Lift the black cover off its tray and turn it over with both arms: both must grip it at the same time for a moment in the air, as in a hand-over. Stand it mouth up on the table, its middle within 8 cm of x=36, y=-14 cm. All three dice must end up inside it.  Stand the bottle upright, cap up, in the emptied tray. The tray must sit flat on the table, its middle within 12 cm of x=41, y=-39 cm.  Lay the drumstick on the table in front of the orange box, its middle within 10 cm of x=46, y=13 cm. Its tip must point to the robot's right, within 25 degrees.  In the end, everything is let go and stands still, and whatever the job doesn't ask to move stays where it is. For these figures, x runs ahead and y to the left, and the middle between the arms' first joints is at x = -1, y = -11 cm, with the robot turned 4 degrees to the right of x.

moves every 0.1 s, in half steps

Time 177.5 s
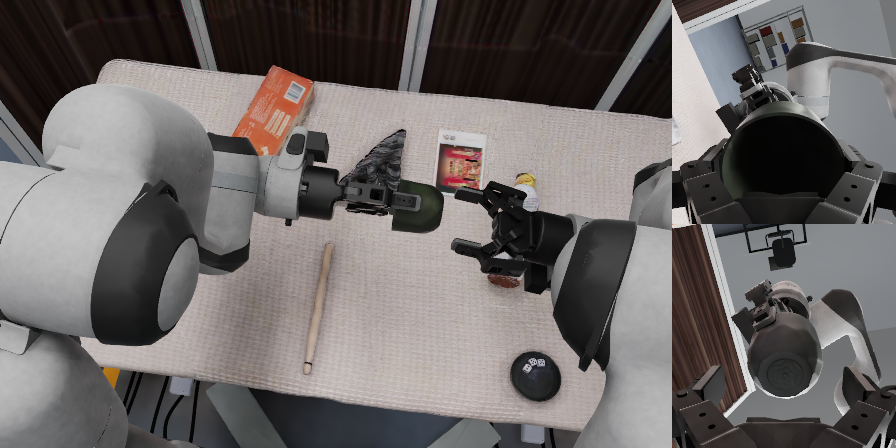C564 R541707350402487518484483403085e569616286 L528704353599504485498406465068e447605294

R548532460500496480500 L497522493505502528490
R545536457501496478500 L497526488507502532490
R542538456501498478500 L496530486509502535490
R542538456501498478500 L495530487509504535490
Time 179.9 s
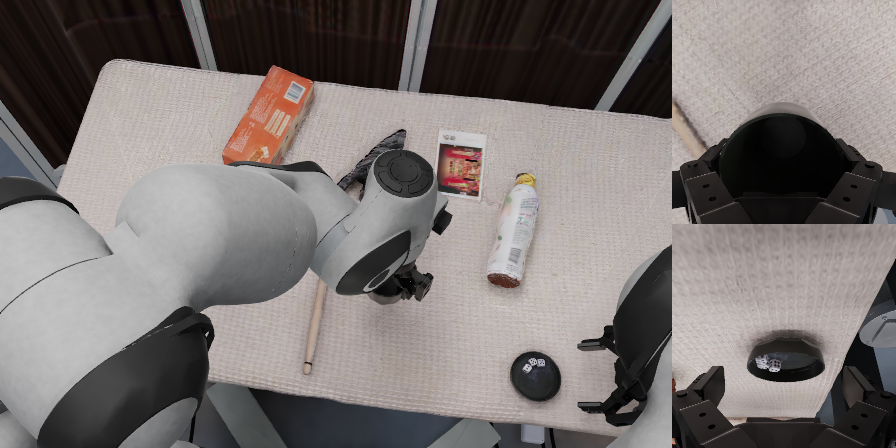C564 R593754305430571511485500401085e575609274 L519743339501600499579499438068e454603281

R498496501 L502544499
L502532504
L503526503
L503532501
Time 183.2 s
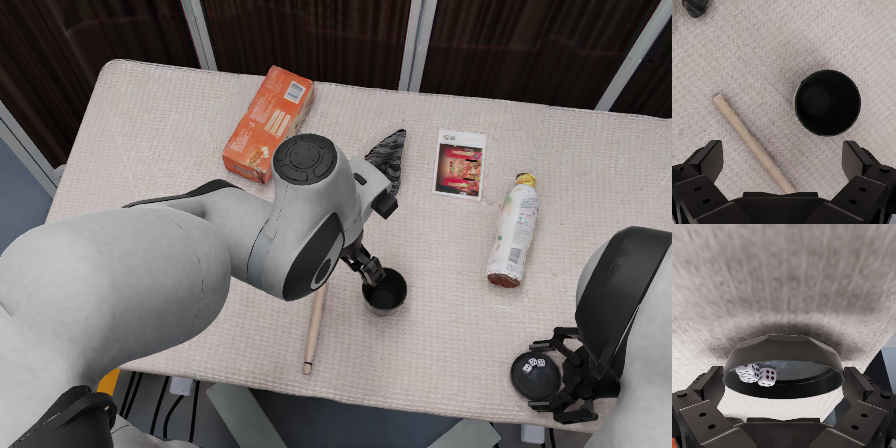C564 R577763307430570510486500401083e571612281 L503729344517598507569493428085e439599263

R498502501499502498460 L449454507506512482500
R498502501502500499460 L448456505506512482500
R497490499502500499460 L445456508506512484500
R497476499500500500460 L447456507506512484500
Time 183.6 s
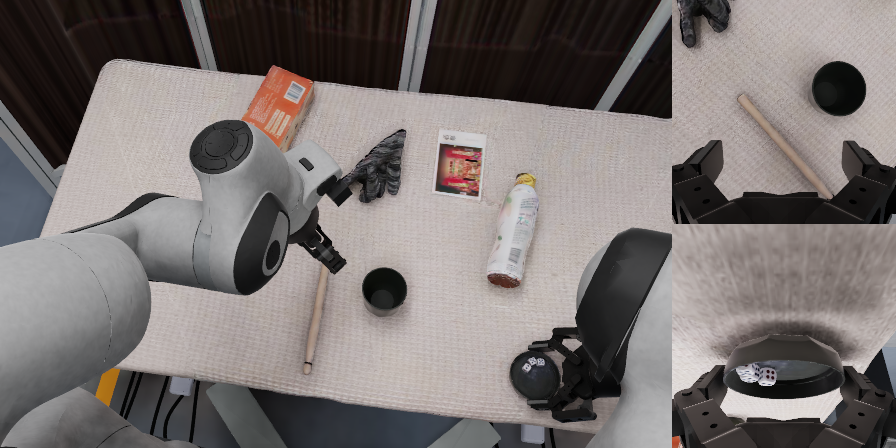C564 R577762307430571510485500401080e571611279 L492720346529595510562489422085e428600252

R499466498 L447454507506512482500
R502468499 L450458506506510484500
R501478497 L458466505505510487500
R499482498 L470474502504508490500
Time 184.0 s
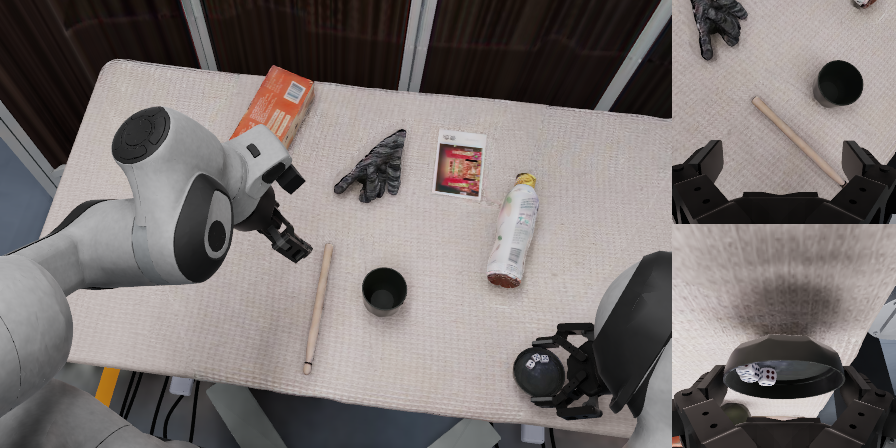C564 R577757307430571510485500401080e571607272 L482712348539591512555487417085e419603243

R500484500 L476478504501506493500
R501488497 L479482502501504493500
R501494497 L483486501502504495500
L486488502502504495500
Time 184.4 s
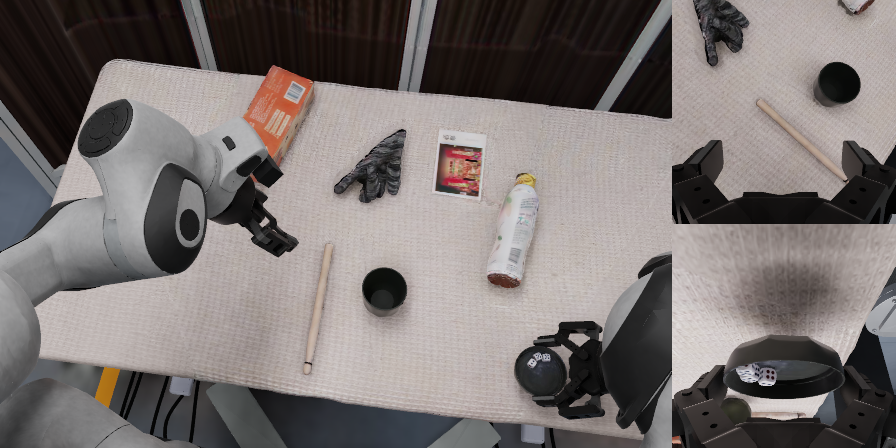C564 R577755307430571510485500401080e571606269 L478708349544589512552486416085e416605240

L487490499
L489490500501504497500
L489488500
L489488500500502496500e503504488
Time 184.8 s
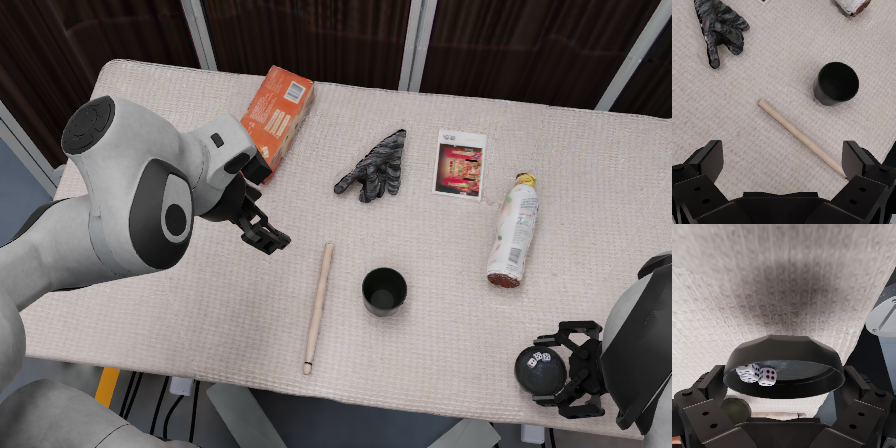C564 R577755307430571510485500401080e571606269 L476707349546588512550486415085e414606239

L491492499
L496496500
hold
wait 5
R493486520 L478498500504504494500
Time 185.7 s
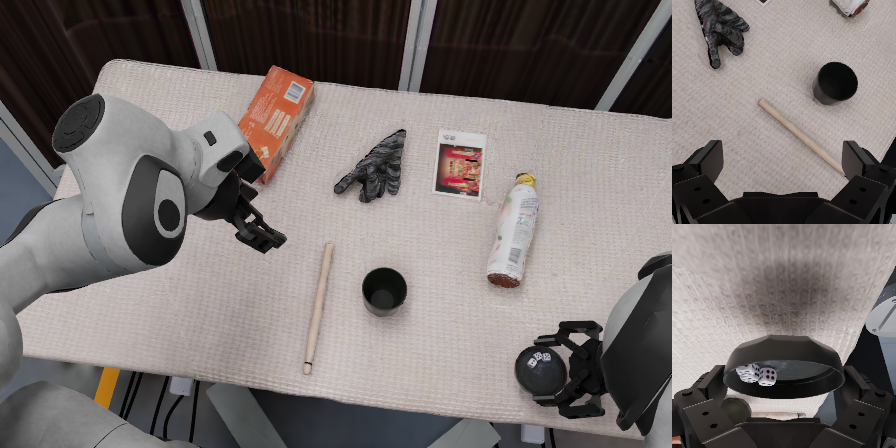C564 R577754307430571510485500401080e571606268 L475706349547588512549485414085e415606237

R489472540 L455498502506508489500
R484460559 L435500500506512484500
R484460559 L434502498506512484500
R491476536 L459502500504508490500
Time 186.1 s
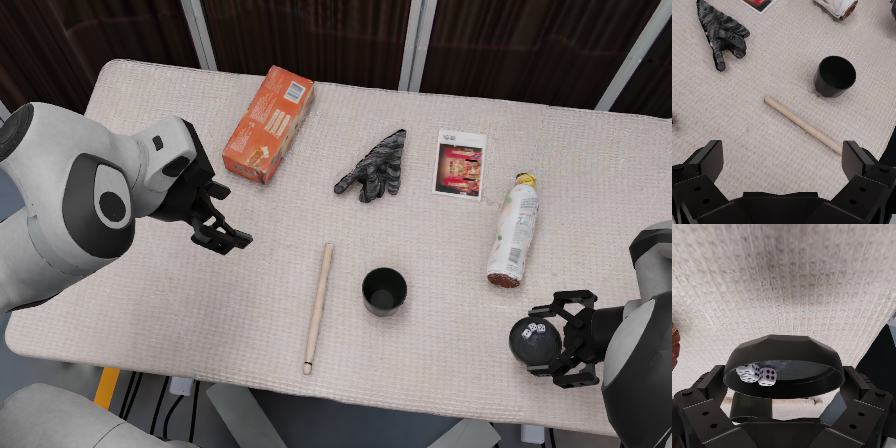C564 R574747318430571510485500401080e569604263 L464706350556582512542485410085e411609234

R484476535499500498490 L455502502504508490500
R475474539500502496490 L446500501505512487500
R457470551499500492490 L425500503506512484500
R450476547498500490490 L425502502506512484500
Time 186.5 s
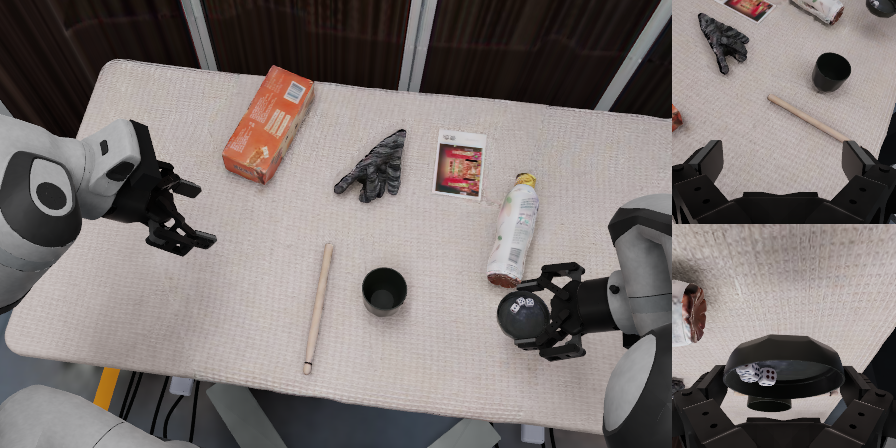C564 R568741326433574510485500401080e568602258 L452705350565575511533485407085e407610234

R447490533496500486490 L434504502506512484500
R443492529498500486490 L432504503506514484500e493492529
R433496522497500484490 L430502504506514484500e493490535
R432500518497502482490 L432500505506512484500
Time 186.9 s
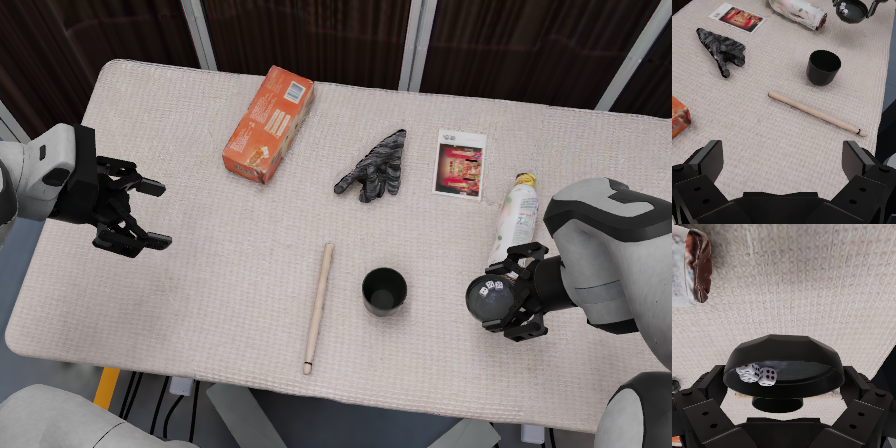C564 R556740332441581508485500401080e565601254 L438705350574567509523487404085e405609239

R434502517498502481490 L432502505508512483500
R432500518499500483490 L432504503507512482500
R435502517497500482490 L429502502506512482500
R435504517496502480490 L430502504506512484500
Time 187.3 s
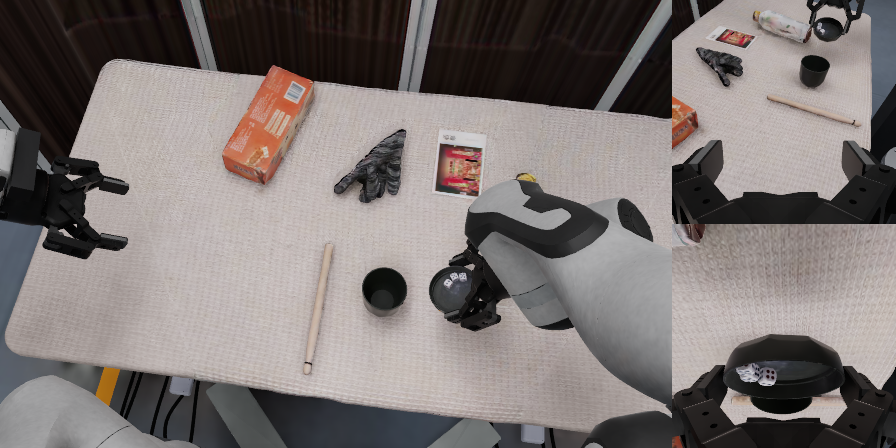C564 R542740335453588507485500401080e561600252 L424705350582556506514490401085e401609247

R439504515495500472490 L432502505506514484500
R441506514495500467490 L430502504506514484500
R457508512494500461490 L428502505506512484500
R471508508495500463490 L431502501506512484500
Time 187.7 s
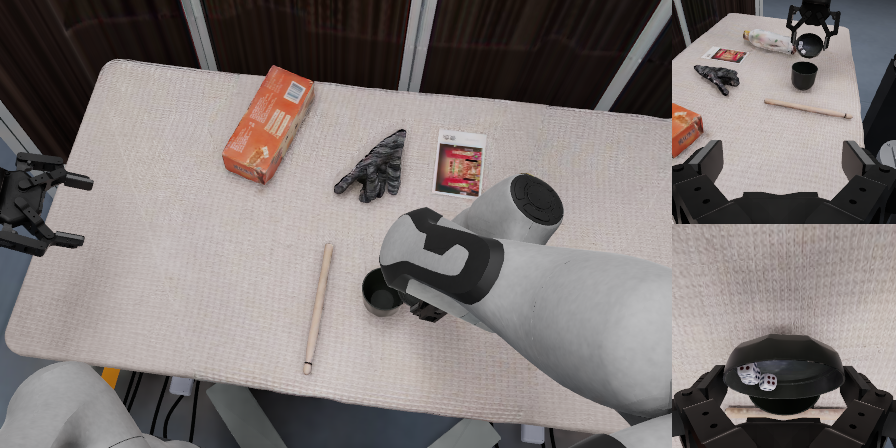C564 R531741338474597504486501401080e557600253 L411705351589546501504494400085e393612256

R491506504494502476490 L458504498504508490500
R493502503495502483490 L463504500503506492500
R494504502497500482490 L466502501502506495500
R488504503498500479490 L459502500503508492500
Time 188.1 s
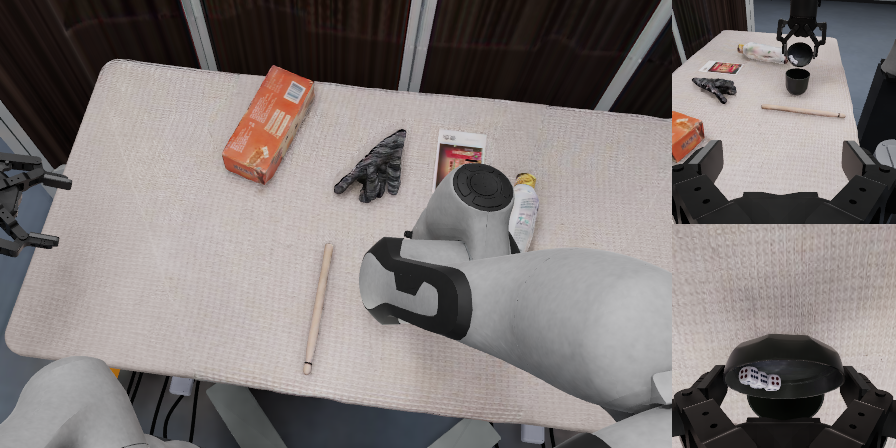C564 R529741338489599502485501401080e555601254 L403705351592540498499497400085e384618257

R487506501497500484490 L465504500501506493500
R497504503495500489490 L475504498500504496500
R499504503497500493490 L480502500501504497500
R496502502498500494490 L483502501
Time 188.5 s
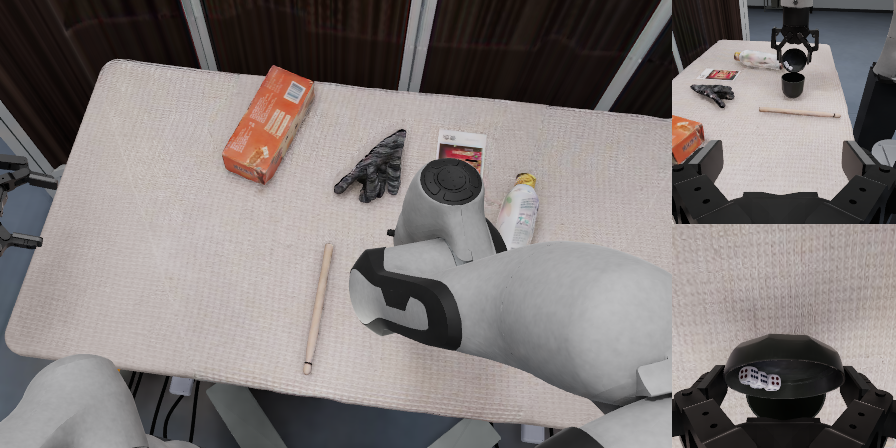C564 R527741338496600501485500401080e554601255 L398705351593537496496499400085e379623257

R497504499499500494490 L483504501501504497500
R496504500498500494490 L482504499501504497500
R496504502498500494490 L483504501500504496500
R496502502 L485504500
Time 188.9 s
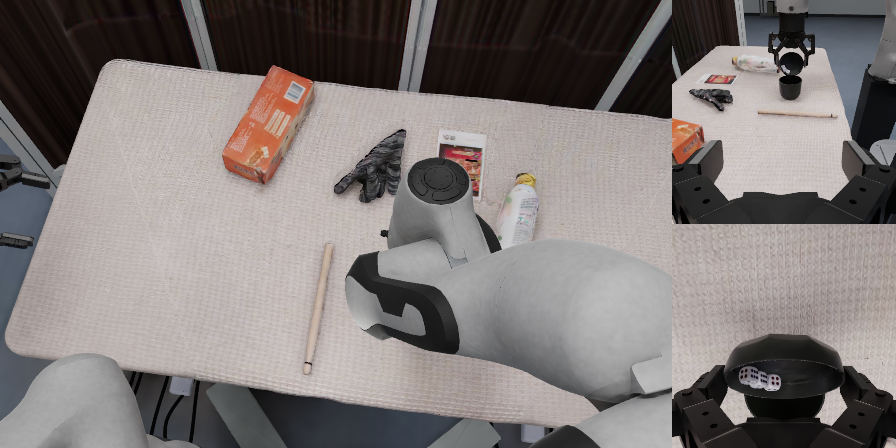C564 R527742338499600500485500401080e553601256 L395705351594534495494500400085e376626258

L491504499
hold
hold
hold
hold
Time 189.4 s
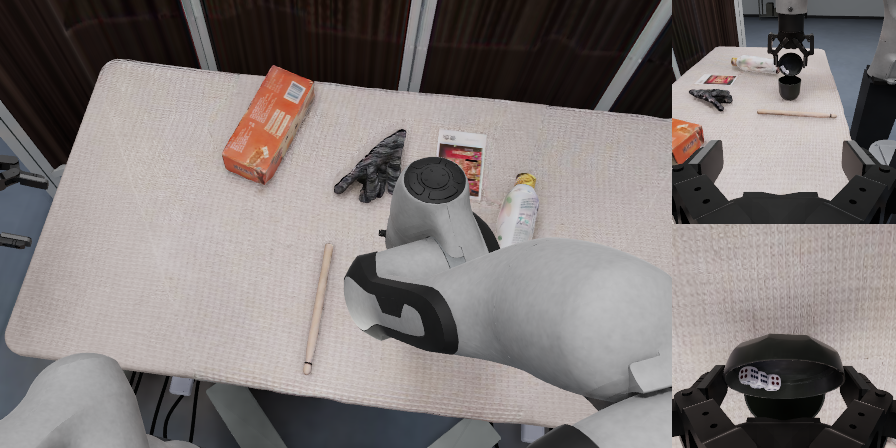C564 R527742338500600500485500401080e553601256 L395705351594534494494500400085e375627258

hold
hold
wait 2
R498502501499500492490
R496502500497500482490
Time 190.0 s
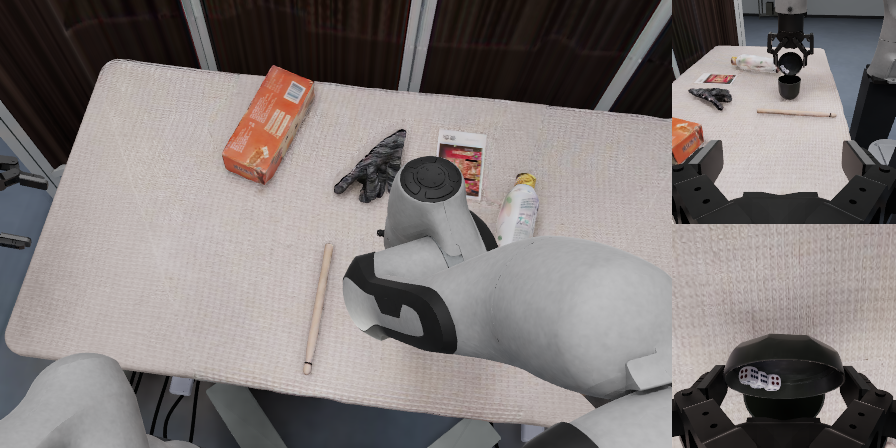C564 R527742338503600499485499401080e552601257 L395706351594534494494499400085e375627258

R490502502496500471490
R486500504496500465490
R488500503494500461490
R489500505494500461490
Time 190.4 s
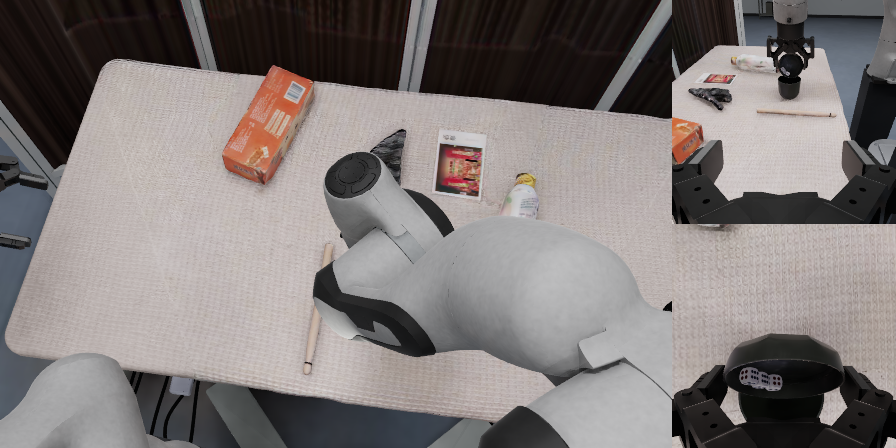C564 R524742338527596495485499401080e547604262 L395706351594534494494499400085e375627258

R490502507497500462490
R492502506497500462490
R493502503495500463490
R492500506494500466490
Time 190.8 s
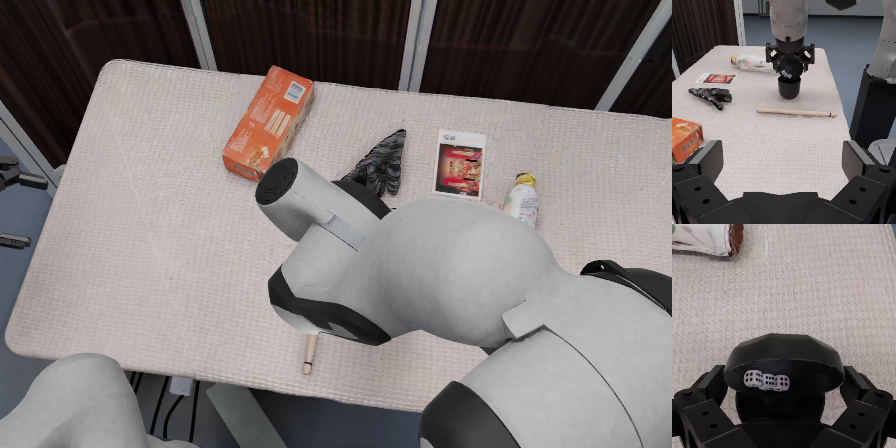C564 R522743338551585491485499401080e538608269 L395706351594534494494499400085e375627258

R494500507497500467490
R493500505497500468490
R494500502496500469490
R493498505496500471490
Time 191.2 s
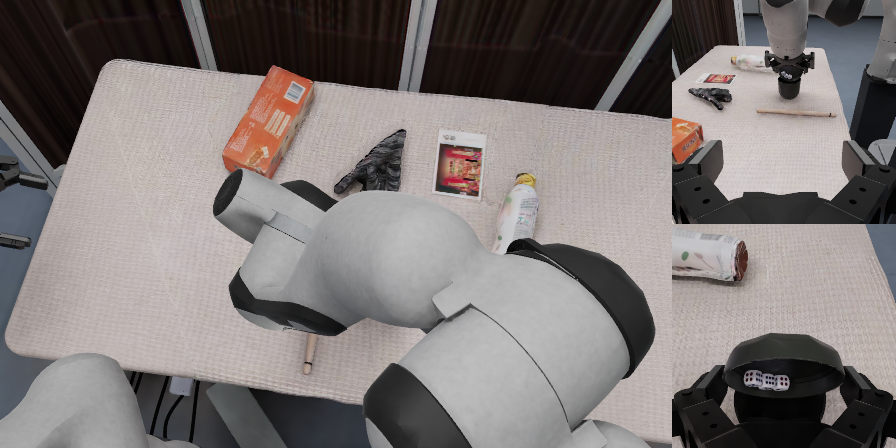C564 R521743338569571489485499401080e529615275 L395706351594534494494499400085e375627258

R496498506496500471490
R493498505497498473490
R493498505497500473490
R493498505497500473490
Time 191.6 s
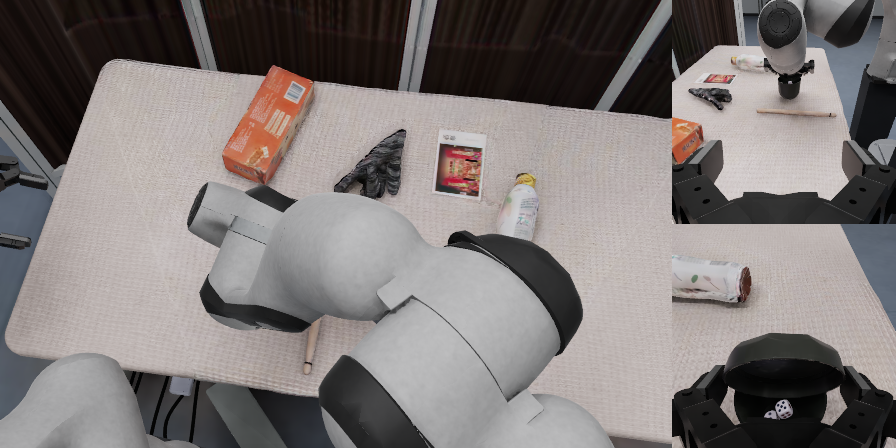C564 R520743339582556487485499401080e520623280 L395706351594534494494499400085e375627258

R496498506497500473490
R496500506497498473490
R495498504497498477490
R496498506498500481490
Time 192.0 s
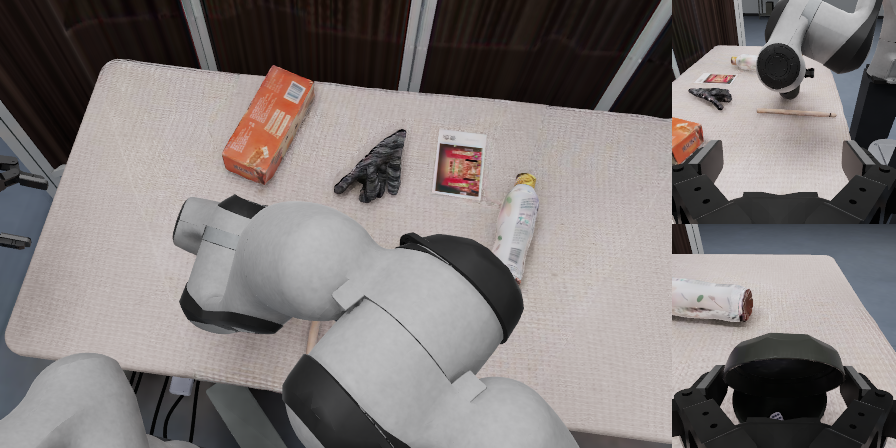C564 R519744339590541486485499401080e513631283 L395706351594534494494499400085e375627258

R499496507501500491490
R501496506
R501496502
R503496501
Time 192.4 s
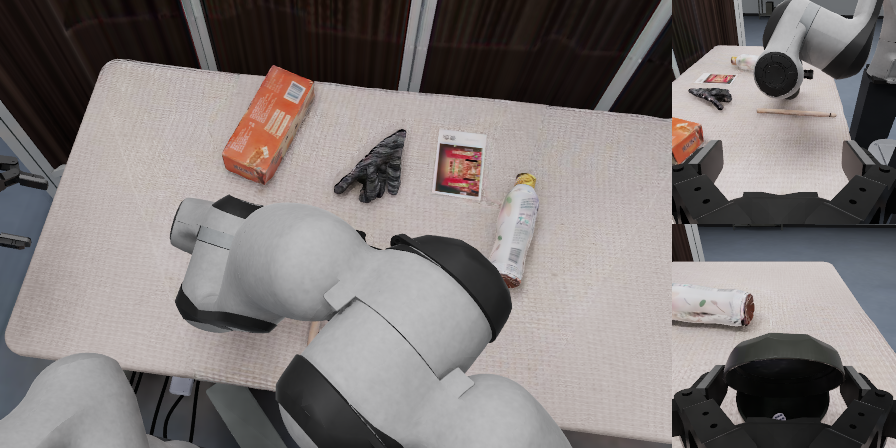C564 R519743339591539486485500401080e512633284 L395706351594534494494499400085e375627258

hold
hold
hold
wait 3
R504486500501500508490
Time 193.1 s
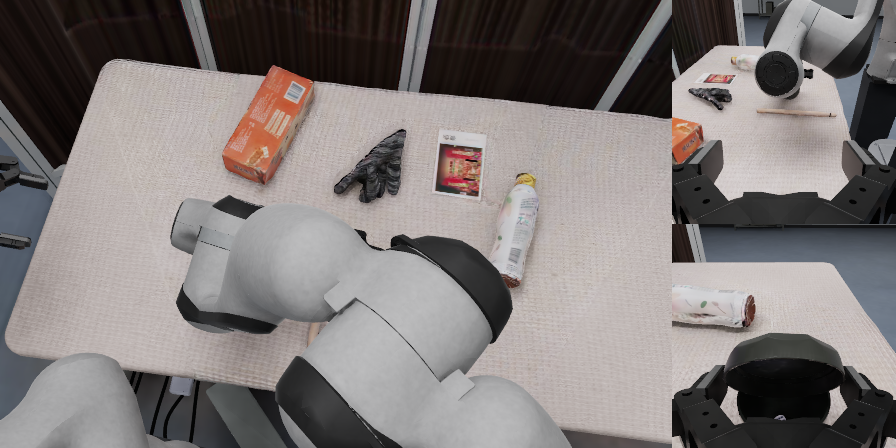C564 R519743339591539486485500401080e513631283 L395706351594534494494499400085e375627258

R508474499503500516490
R520460496504502529490
R527458493504502535490
R541476494506500539490
